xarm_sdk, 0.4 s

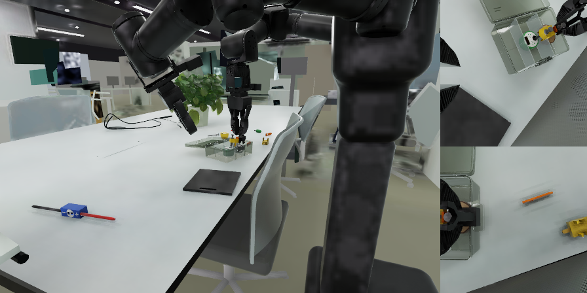R 390 -76 83, 0 -5 -100, -94 34 -1, 17. L 463 182 142, -25 -43 -87, -72 68 -13, 21. Camera 89 833 297, 38 -89 -28, -92 -39 -1
right.set_servo_cartesian([389.7, -75.6, 83.1, -179.2, -2.7, -110.1])
right.set_gripper_position(156)
left.set_servo_cartesian([463.2, 182.5, 141.6, -171.4, -28.8, -137.3])
left.set_gripper_position(188)

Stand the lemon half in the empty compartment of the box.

right.set_servo_cartesian([389.7, -75.7, 93.2, -179.2, -2.7, -110.1])
right.set_gripper_position(154)
left.set_servo_cartesian([463.4, 182.3, 141.9, -171.3, -28.7, -137.4])
left.set_gripper_position(196)
